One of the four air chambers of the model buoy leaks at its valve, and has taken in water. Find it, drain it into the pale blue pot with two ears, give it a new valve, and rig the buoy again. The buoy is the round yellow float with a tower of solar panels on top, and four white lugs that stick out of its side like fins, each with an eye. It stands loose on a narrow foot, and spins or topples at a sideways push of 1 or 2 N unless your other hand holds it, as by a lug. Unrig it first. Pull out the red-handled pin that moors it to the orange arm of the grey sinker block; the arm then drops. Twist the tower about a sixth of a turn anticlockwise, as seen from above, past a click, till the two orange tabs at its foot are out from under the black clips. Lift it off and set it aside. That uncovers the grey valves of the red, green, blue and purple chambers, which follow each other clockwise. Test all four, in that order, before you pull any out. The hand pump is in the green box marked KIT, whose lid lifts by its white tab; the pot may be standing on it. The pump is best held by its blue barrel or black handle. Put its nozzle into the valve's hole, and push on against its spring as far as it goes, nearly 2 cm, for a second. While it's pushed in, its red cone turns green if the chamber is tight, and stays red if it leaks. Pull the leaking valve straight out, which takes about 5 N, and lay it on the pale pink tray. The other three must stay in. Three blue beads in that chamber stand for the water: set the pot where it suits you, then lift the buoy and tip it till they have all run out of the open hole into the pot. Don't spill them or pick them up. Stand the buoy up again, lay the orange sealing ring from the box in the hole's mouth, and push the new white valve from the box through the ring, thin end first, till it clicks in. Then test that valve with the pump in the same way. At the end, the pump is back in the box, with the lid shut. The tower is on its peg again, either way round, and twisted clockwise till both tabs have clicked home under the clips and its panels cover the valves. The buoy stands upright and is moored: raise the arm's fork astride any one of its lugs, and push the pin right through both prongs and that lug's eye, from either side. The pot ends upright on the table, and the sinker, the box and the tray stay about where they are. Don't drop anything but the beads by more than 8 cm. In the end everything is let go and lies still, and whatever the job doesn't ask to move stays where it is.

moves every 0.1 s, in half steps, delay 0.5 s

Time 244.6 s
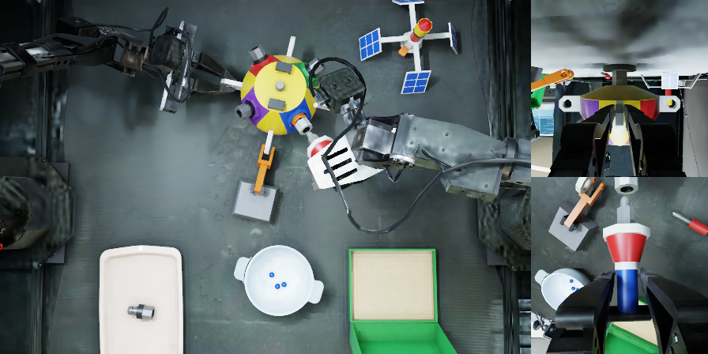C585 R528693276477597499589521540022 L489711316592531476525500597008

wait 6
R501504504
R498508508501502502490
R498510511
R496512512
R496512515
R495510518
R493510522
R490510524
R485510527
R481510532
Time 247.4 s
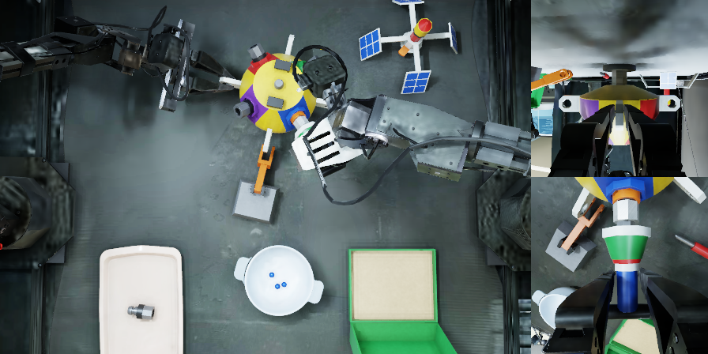C585 R524700283478598499589521540022 L488711316592531476525500597008

R499496506 L501500494
R499498506 L502500496
R499496506 L503500493
R499496506 L503502493
R499496506 L502500496
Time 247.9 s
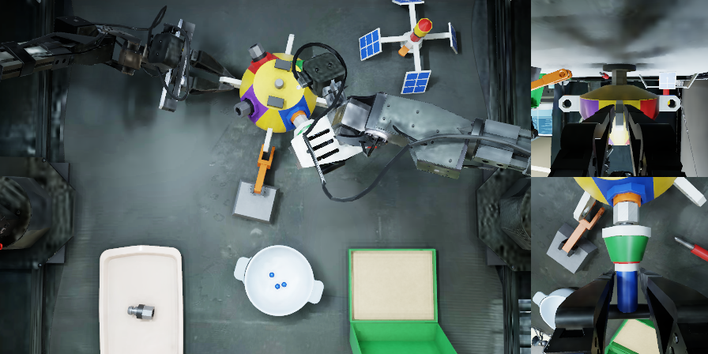C585 R524700284477597499589521539022 L488711316592531477524500597008

R499496506 L502500496
R499496506 L502500496
R499498506 L501500494
R499496506 L502500496
R499498506 L502500496
R510488486 L502500496
R521478467 L502500496
R532470447 L501500494
R537468437 L501500494
R534472443 L501500494
R531478450
R532492444503492498490 L496502505
R537502434507488496490 L496498505
R548522417518478495490 L496500505
R553536406527468494490 L495500503
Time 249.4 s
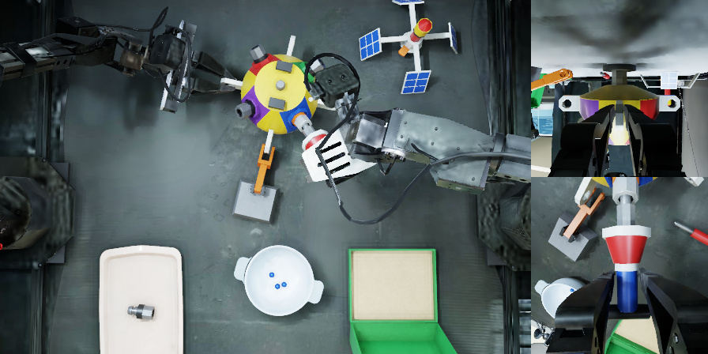C585 R527695278476597500590522538022 L489711316592531476525500597008

R562550395538454499490 L496500505
R569556391543444502490 L496502505
R572552396543436510490 L498500504
R571548401539432515490 L497500502
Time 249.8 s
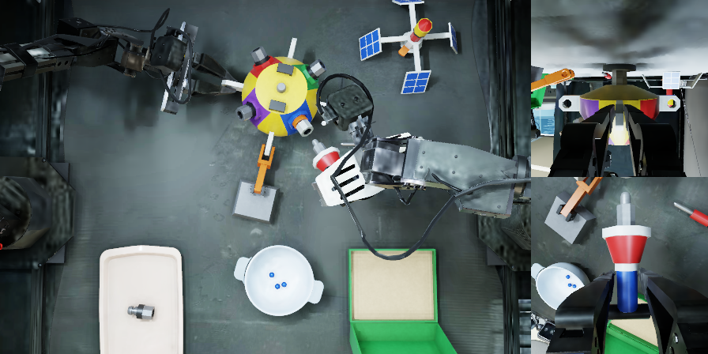C585 R532695269477597504588519544022 L489711315592531475526500597008

R571542409534430518490 L498500504
R572540413529428521490
R575540418523426520490
R575540422519426521490 L498500504
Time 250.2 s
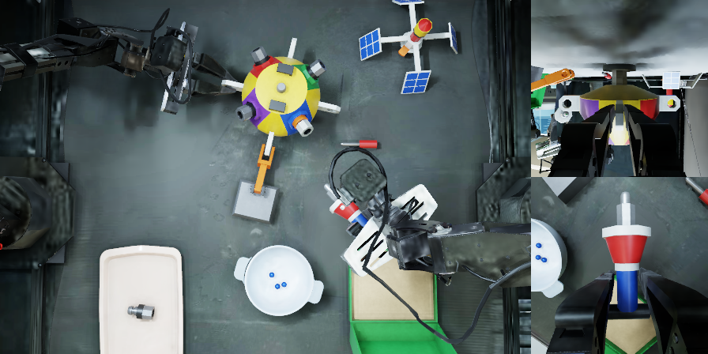C585 R541702252471594519570508571022 L489711315592531475526500597008

R568552440514438517490
R556564455509450513490 L498500504
R535564481509470506490
R522560497507484500490
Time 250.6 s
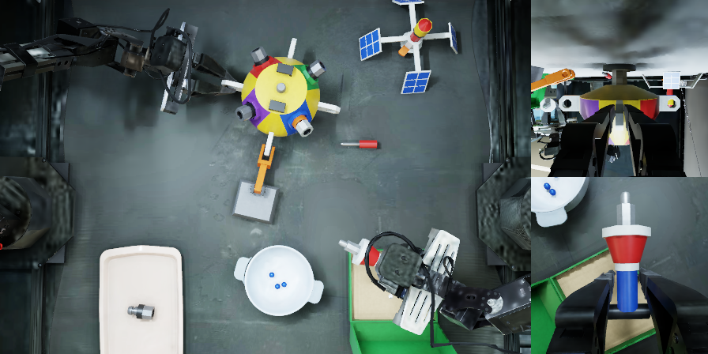C585 R550708236450585517534501594022 L489711315592531475526500597008

R516546509508494497490
R514534510506498498490
R512532511506498498490
R512534511506498498490
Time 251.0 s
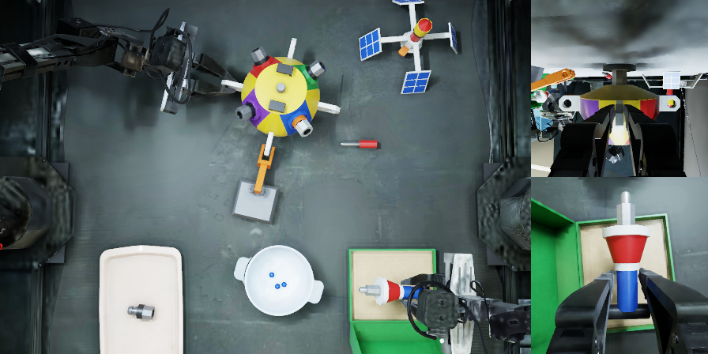C585 R557715225438579503505500600022 L489711315592531475526500597008

R512532511506498498490
R512530511508498497490
R512526511508498497490
R511520512506498498490
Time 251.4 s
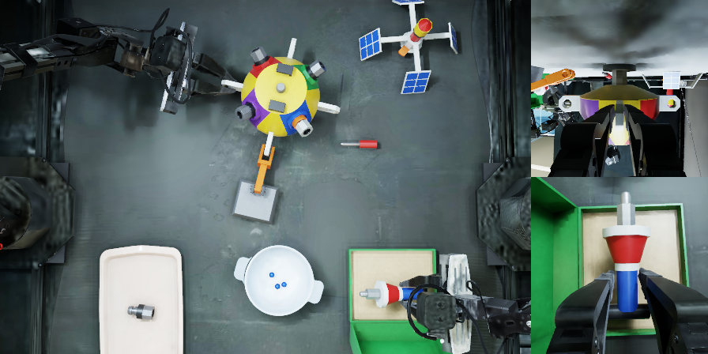C585 R557720225438579502503500600022 L489711315592531475526500597008

R511514512
R512512514
R513512513506500498515
R513508513504500499515
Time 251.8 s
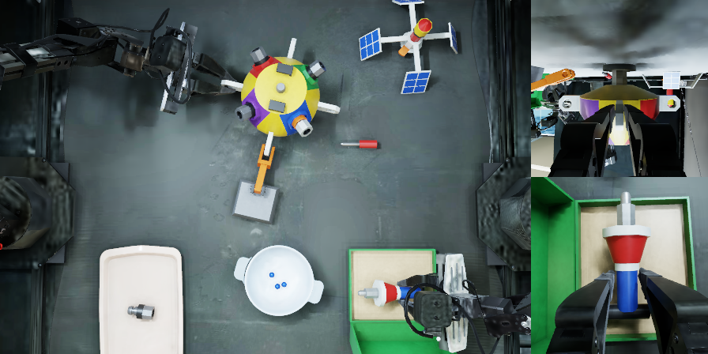C585 R557724224439579502503500600022 L489711315592531475526500597008

R512508514506502498513
R510506510
R506506506
R504504502
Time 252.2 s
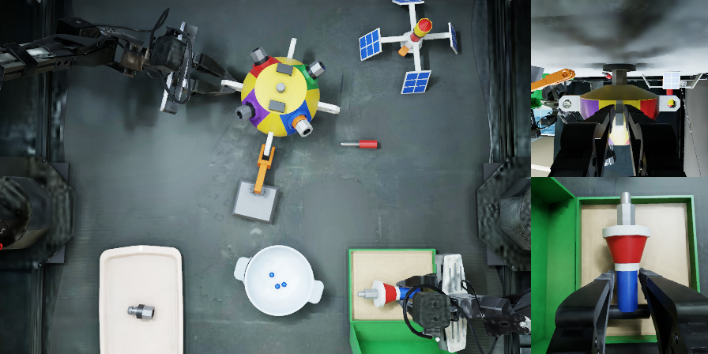C585 R557725224439579501502500600023 L489711315592531475526500597008

R502502503
hold
hold
hold
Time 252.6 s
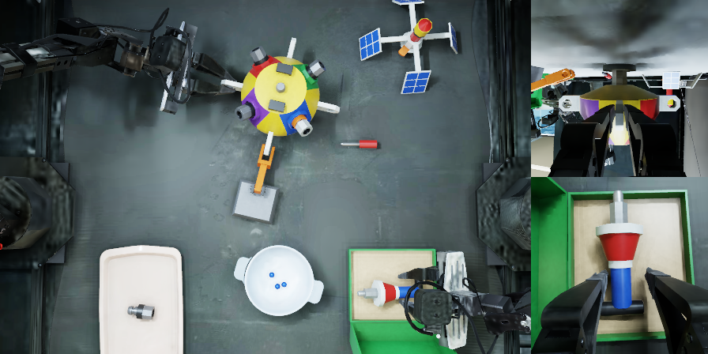C585 R558726226439579504503498600036 L489711315592531475526500597008

R503488498
R506478498499500503500
R515458497
R523444494
R532430493496506501500
R538420491492512498500
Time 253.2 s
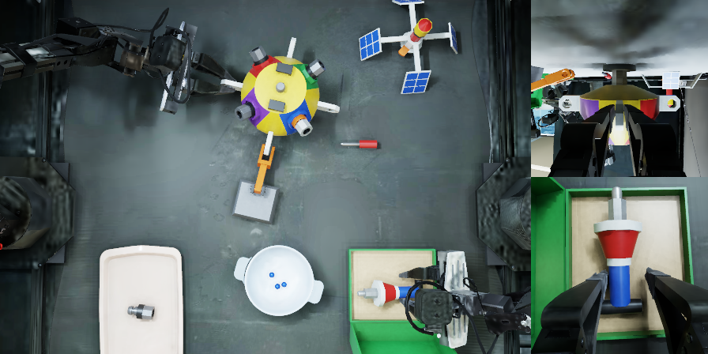C585 R559726226439579504503497600036 L489711315592531475526500597008

R521416488482534498500
R507420488475552495500
R494428487472564495500
R489432483472568495500
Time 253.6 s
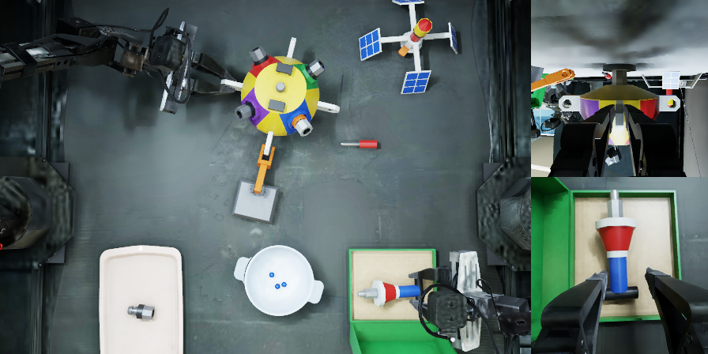C585 R562719227439579505503495600036 L489711315592531475526500597008

R486432476474570494500
R484434470474570491500
R484436458476568490500
R481436447478568489500
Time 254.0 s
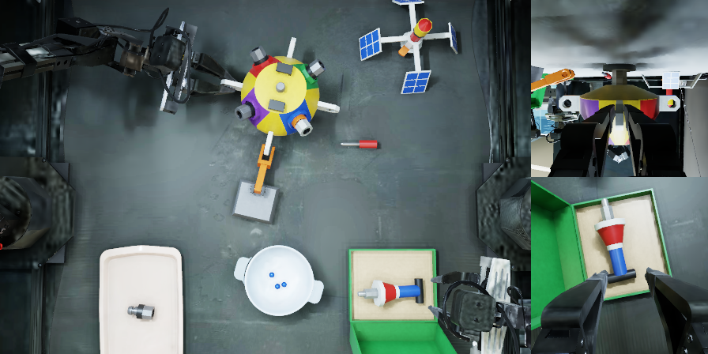C585 R567706226443581512528506596036 L489711315592531475526500597008

R476442432480568485505
R471446421482570483505
R464456404485568481500
R462464393487568477500
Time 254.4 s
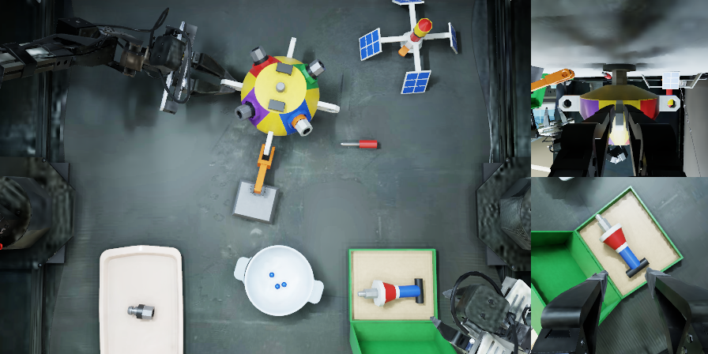C585 R568697223453586520561515578036 L489711315592531475526500597008

R460474394488560479500
R461482406491554480500
R468488428493538486500
R473492446495528489500
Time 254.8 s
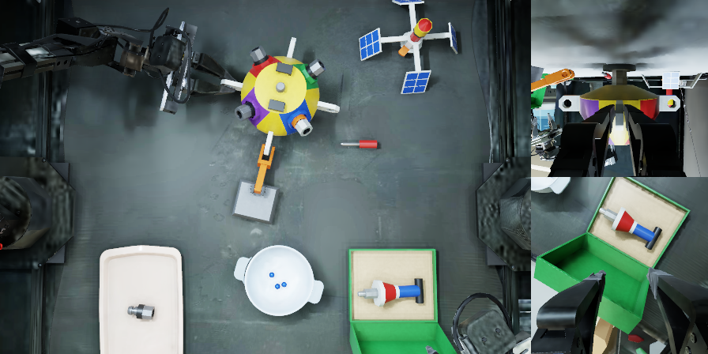C585 R566689210472592527589514544040 L489711315592531475526500597008

R480490470495516496500
R487488487496510501500
R491486497495506503500
R490486500495504503500
